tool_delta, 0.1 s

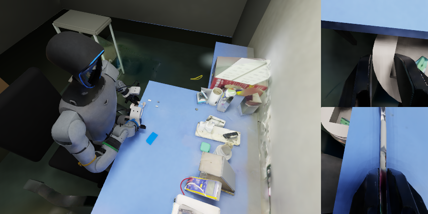R -113 768 442, 15 68 72, 98 -1 -19, 8. L -138 811 593, 58 81 -10, -15 -1 -99, 20. Camera 782, 1 82 57, 100 -1 0

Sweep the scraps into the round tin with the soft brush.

R498497500501500500492 L500500500500500500480
